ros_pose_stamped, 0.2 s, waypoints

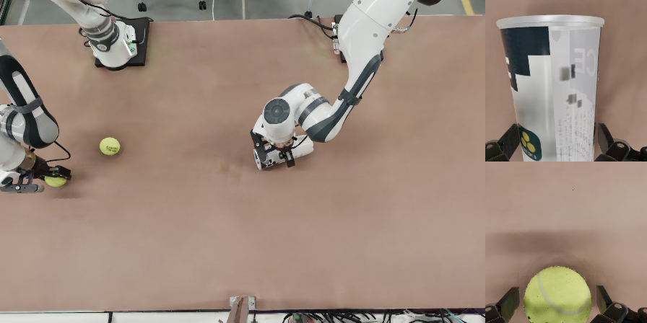R 557 -666 24, 0 0 -100, 1 -100 0, 85. L 465 175 29, -6 18 -98, -95 -31 0, 85. Camera 864 34 1031, -34 -2 -94, 1 100 -2
right_pose: {position: {x: 0.5568, y: -0.6657, z: 0.0242}, orientation: {x: 1.000, y: 0.003, z: 0.000, w: 0.000}}
right_gripper: {position: 0.0854}
left_pose: {position: {x: 0.4654, y: 0.1749, z: 0.0288}, orientation: {x: -0.807, y: 0.583, z: 0.078, w: 0.056}}
left_gripper: {position: 0.0853}

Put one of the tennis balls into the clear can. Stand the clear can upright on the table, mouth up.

right_pose: {position: {x: 0.5569, y: -0.6657, z: 0.0246}, orientation: {x: 1.000, y: 0.003, z: 0.000, w: 0.000}}
right_gripper: {position: 0.0454}
left_gripper: {position: 0.0455}
